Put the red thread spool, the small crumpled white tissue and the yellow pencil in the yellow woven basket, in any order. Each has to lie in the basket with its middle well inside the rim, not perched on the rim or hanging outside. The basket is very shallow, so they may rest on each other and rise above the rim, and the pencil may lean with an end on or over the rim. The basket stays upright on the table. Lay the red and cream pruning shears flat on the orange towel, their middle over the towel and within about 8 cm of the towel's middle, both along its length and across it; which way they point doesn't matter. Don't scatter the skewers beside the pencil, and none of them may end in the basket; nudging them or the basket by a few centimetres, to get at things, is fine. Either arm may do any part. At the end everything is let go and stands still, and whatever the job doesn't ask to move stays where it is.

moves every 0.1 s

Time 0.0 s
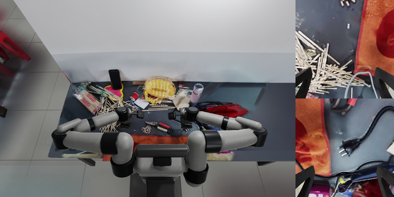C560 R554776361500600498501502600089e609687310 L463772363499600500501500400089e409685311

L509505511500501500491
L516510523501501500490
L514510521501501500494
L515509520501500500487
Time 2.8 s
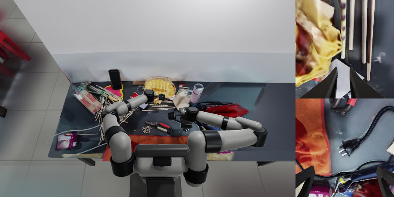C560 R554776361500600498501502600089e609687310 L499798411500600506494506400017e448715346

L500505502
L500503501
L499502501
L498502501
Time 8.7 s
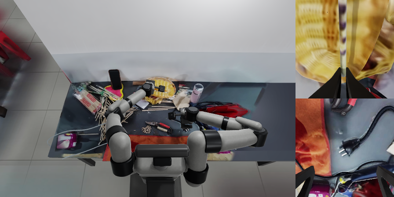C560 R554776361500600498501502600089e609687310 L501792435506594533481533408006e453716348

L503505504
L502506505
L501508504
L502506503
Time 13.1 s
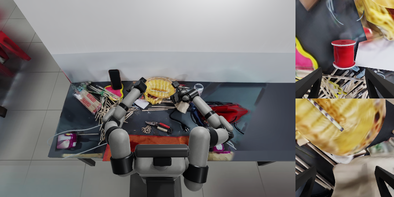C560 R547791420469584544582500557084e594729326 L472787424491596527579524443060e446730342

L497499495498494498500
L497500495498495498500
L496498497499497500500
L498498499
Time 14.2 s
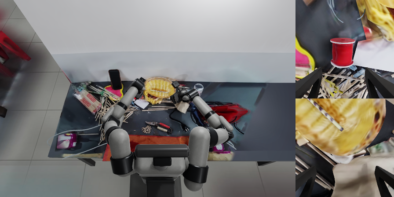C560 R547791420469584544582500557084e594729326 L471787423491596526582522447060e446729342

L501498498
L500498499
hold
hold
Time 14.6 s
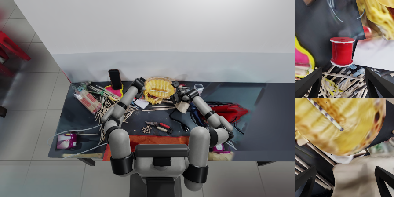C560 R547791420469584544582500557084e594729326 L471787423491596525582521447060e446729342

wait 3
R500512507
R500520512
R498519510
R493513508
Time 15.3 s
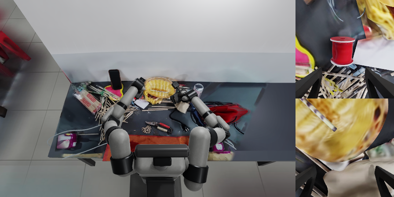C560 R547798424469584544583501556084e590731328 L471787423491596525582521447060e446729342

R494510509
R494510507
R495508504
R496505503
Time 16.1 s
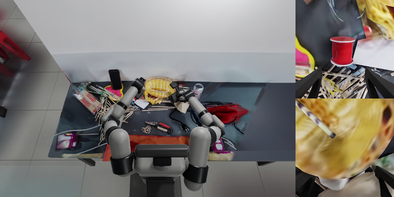C560 R545803427469584545583501556084e585733331 L471787423491596525582521447060e446729342

R497504503
R497504503
R497501502
R498500500500499500495
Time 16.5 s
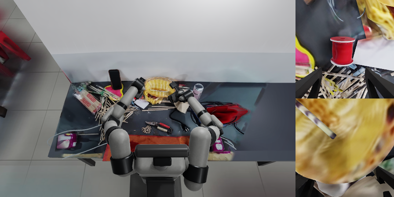C560 R544805428469584544583501556084e584733332 L471787423491596525582521447060e446729342

R500499500500500499495
R500499500500500499490
R500499500500500499490
R500499500501500500490
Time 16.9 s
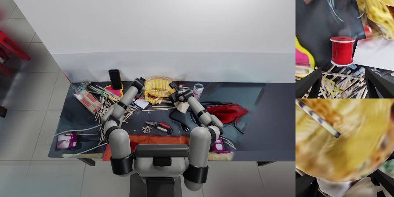C560 R544805428469584544582501557069e584733332 L471787423491596525582521447060e446729342

R500500500500500500490
R501500500500500499490
R501499501500500499490
R501500500500500499490
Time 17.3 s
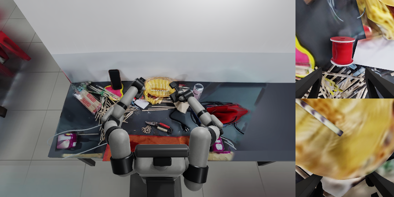C560 R544805428469584544582501557055e584733332 L471787423491596525582521447060e446729342

R501500500500500499490
R500500499500500500490
R500500499500500500490
R500500499500500500490
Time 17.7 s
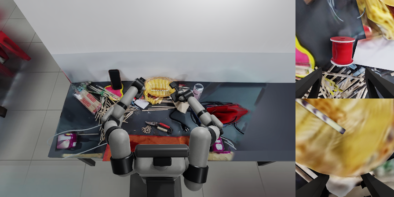C560 R544805428469584544582500557036e584733332 L471787423491596525582521447060e446729342

R500499500500500500490
R499499500500500500490
R500499500500500500495
R500499500500500500495
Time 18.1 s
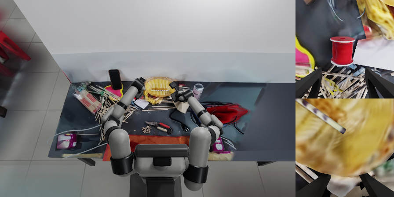C560 R544805428469584544582500557034e584733332 L471787423491596525582521447060e446729342

R500500500500500500495
R500500500500500500505
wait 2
R498496490
R497492481
R497478482
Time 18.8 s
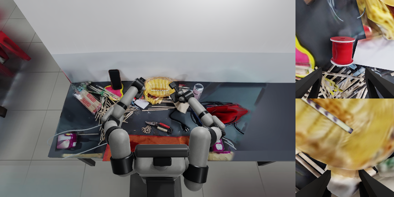C560 R542801425468583545582501557034e587732330 L471787423491596525582521447060e446729342

R499469486
R492461505501498496500
R486458521502496494500
R479471531503494494500
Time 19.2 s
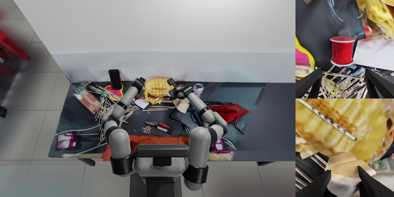C560 R539788427471585544580496560033e586728333 L471787423491596525582521447060e446729342

R476489531501493494500
R479501526500493494500
R480503523501495496500
R484503521502496498500
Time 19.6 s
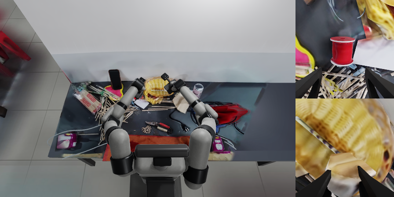C560 R532788438473586543575490566033e575723342 L471787423491596525582521447060e446729342

R488506516501497498500
R491508511
R493504506
R495502505
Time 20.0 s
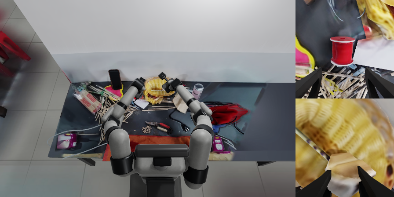C560 R530791441474587542573489567033e569722345 L471787423491596525582521447060e446729342

R498504506
R499505506
R498503505
R497502505
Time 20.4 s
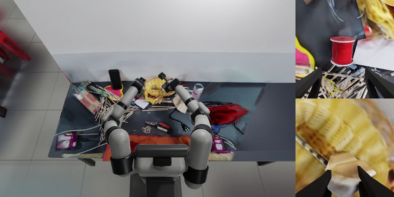C560 R529794443474587542573489567033e566722346 L471787423491596525582521447060e446729342

R498502505
R498502504
R499502504
R499500503
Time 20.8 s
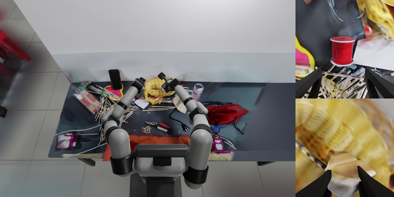C560 R529795444474587542573489567033e564722347 L471787423491596525582521447060e446729342

R499499502
R499498501
R500499501
R500499501
R501498501
R501498501500500500505
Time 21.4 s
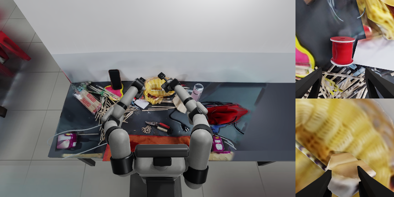C560 R528795444474587542573489567032e563721347 L471787423491596525582521447060e446729342

R500498501
R500498502
R501499502
hold
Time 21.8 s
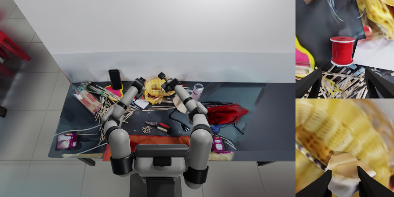C560 R529796444474587542573489568032e563721347 L471787423491596525582521447060e446729342

hold
R500498501
R500498501
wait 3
R501499501500500500527 L498512504
R501499500500500500527 L497524508500501500500
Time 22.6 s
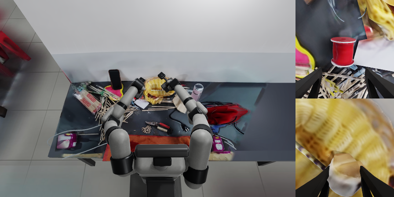C560 R529795445474587542573489568048e564721347 L470789424491596525582521447060e446729342

R504486494500500500517 L496528508
R508474488 L499524506
R511476490 L503516505
R517481485500498496500 L502514503e504496503
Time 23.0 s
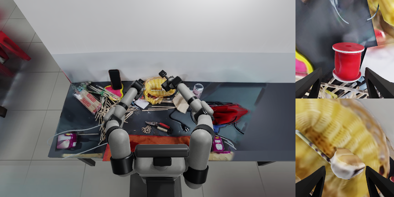C560 R530786441473586542572489568057e572719345 L468797426491596525582522447060e449729343

R517482476498496495500 L501513504e504495504
R518481474497496495500 L500512504
R522483474497495493500 L501509506
R520488469496492492500 L501510506
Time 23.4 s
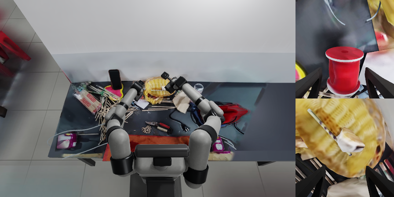C560 R536779431476590537565487574057e583714341 L469802426491597524582521447060e450728344

R519493466495491492500 L500511505
R521494467495491492500 L500506503501501500460
R521492467495491493500 L502501503501501500460
R520492467495491493500 L501500502501501500460
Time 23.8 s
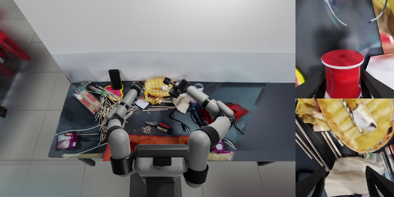C560 R542776418480594528553486584057e592706336 L468804427490597524582522447044e451728344

R520492467496491492500 L501500502501501500460
R520492467496491492500 L501500502501501500460
R520492468496491493500 L502500502501501500460e501494503
R521492469496491493500 L502500502e501494503
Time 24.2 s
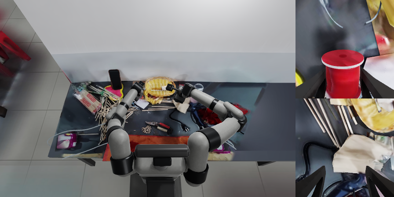C560 R549773404486597519541488590057e598696329 L470804427492597525581521446044e451728345

R520492468496490494500 L499499503
R519492470496490494500 L498500502
R520492470496490494500 L498501502
R520492469495489495500 L498501502
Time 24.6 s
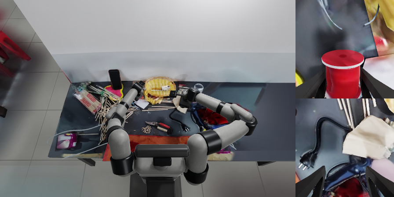C560 R556770392491599511526491596057e603686322 L470804427492597525581521446044e451727345

R519492469495490495500 L498501502
R520492472496491495500 L499500502
R516494475497491496500 L499500502
R515496478497492497500
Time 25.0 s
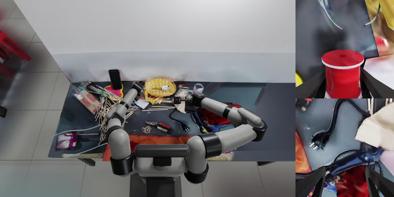C560 R563768381496600505513495599057e605679313 L470804427492597525581521446044e451727345

R512496482497494498500
R508497487498496498500
R506498489499496498500 Le501494502
R504500489498496499500 Le501494503
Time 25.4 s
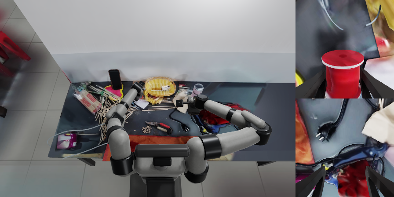C560 R566767377499600503507497600057e606676309 L469804428492596525581521446044e451726345

R504500489498497500500
R504499492499498499500
R503500492499498499500
R502500493499498500500
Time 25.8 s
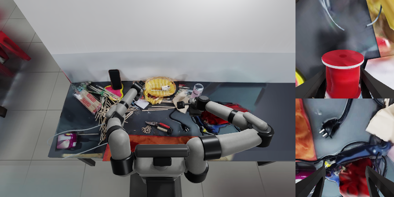C560 R568766374499600502504498600057e607674307 L469804428491596526581522446044e451725345

R502500492498498500500
R503500492498498499500
R501500494
R500501495
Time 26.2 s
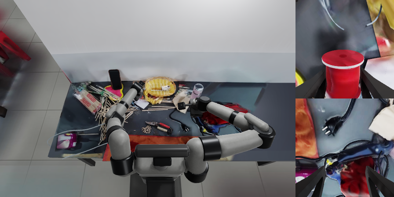C560 R569766373500600500503500600057e607674305 L469804428492596525581521446044e451725345

R499501496
R499501497
R499501497
R499501497
R499501497
R499501497
R499501497
R499501498
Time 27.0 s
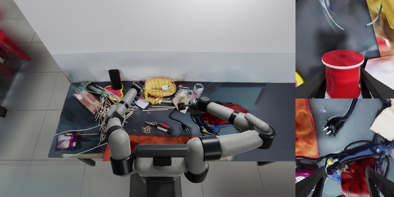C560 R569766372500600500502500600057e607673305 L469804428492596525581521446044e451725345

hold
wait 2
L501481501
L502463501
L509450507502505501490
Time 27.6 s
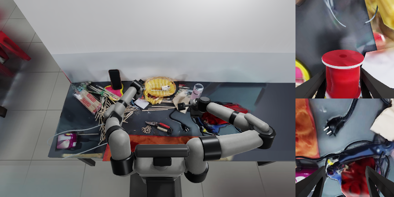C560 R568766372500600500502500600057e607673305 L469799427492597524582521446044e449724345

L516450511503510501490
L523469510503515501490
L524484511503517502490
L526494513504519502490e508481505
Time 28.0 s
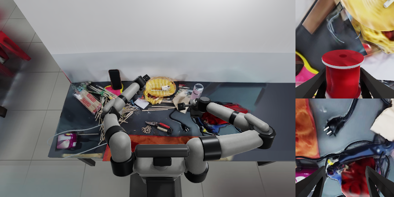C560 R568766372500600500502500600057e607673305 L478786432495595532567527431044e448714348

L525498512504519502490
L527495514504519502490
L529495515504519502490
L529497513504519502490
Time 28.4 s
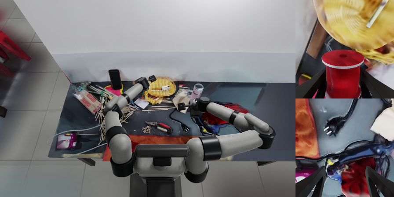C560 R568766372500600500502500600057e607673305 L486785437500593537549532419044e452709349

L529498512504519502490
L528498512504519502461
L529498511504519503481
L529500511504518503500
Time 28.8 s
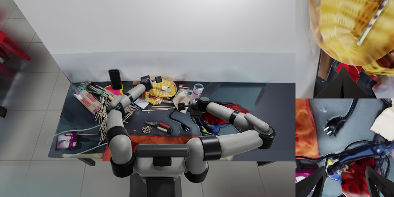C560 R568766372500600500502500600057e607673305 L497785442508590543522540411000e456708350

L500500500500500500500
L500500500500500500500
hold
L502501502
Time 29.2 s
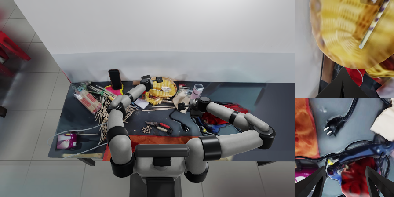C560 R568766372500600500502500600057e607673305 L497785443509590543520541411000e457708350

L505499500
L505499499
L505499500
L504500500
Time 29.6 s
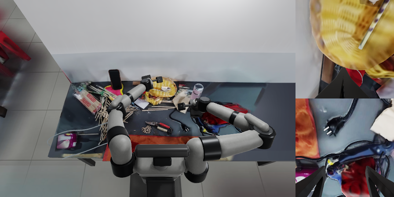C560 R568766372500600500502500600057e607673305 L498785443509590543520541411000e457708350

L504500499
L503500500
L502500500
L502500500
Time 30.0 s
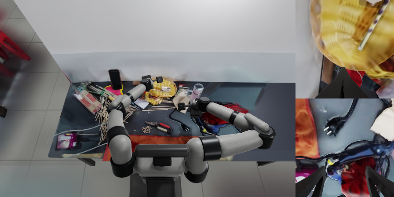C560 R568766372500600500502500600057e607673305 L498785443509590543520541411000e457708350

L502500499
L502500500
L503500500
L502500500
